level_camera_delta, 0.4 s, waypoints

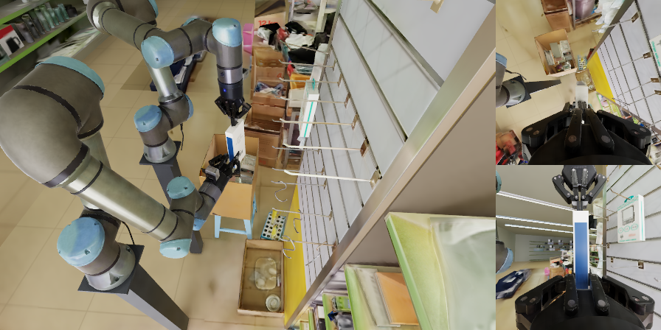R -52 690 673, 43 -11 90, 90 0 -43, 25. L -47 550 693, 3 100 1, 90 -3 -44, 3. Camera 2009, 0 75 66, 100 0 0

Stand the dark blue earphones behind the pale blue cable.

R500499499500499500541 L500500500500500500497
